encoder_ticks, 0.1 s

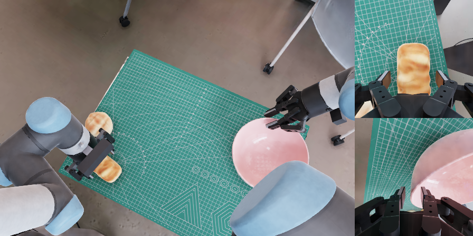R joints -192 -48 80 -87 -65 45, 610 -132 101, -42 52 -74, -87 -47 16, 27. L joints -199 -83 154 -163 -103 81, 296 231 43, -4 -22 -97, -98 18 0, 76. Camera 224 -47 951, 30 16 -94, 47 -88 0
-132,1499,2956,1058,1311,2566,27,-217,1104,3804,188,880,2967,76

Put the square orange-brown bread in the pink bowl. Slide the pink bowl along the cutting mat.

-127,1498,2973,1037,1315,2572,27,-224,1143,3812,140,881,2960,76
